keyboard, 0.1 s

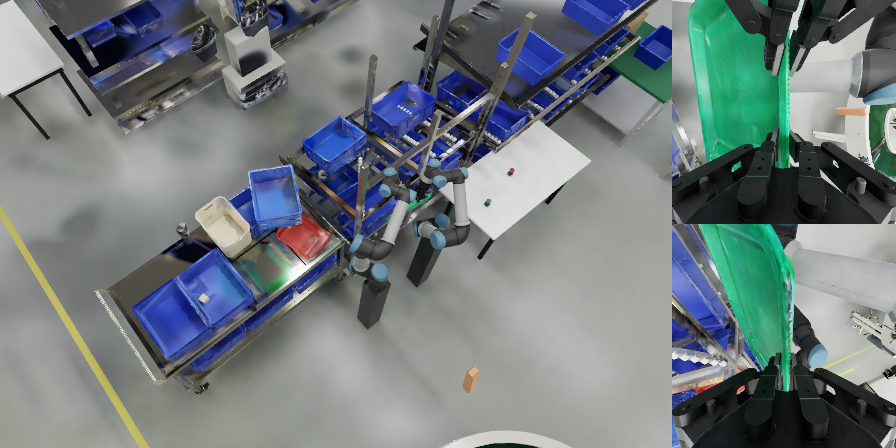R 564 2769 1592, -26 89 -38, 37 -28 -89, 10. L 486 2792 1552, 44 81 -40, 27 -54 -80, 10. Camera 3835, 1 89 45, 100 -1 0

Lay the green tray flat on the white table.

R> x9 L> z30
